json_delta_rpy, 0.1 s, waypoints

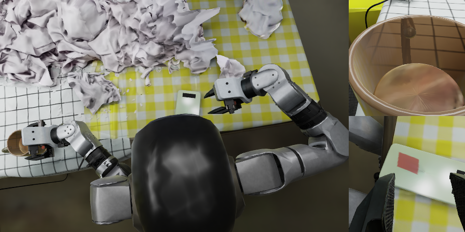R 179 -111 151, -4 75 -67, 100 3 -2, 40. L 181 438 64, -2 96 -28, 100 2 1, 78. Camera 47 11 755, 19 -4 -98, -18 -98 0

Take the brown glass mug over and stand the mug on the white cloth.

{"right": {"position": {"x": -0.6, "y": 0.7, "z": -0.9}, "rotation": {"roll": 0.1, "pitch": 0.2, "yaw": -0.2}}, "left": {"position": {"x": 1.8, "y": -1.8, "z": 0.5}, "rotation": {"roll": 0.7, "pitch": 1.4, "yaw": -0.7}, "grip": 0.45}}
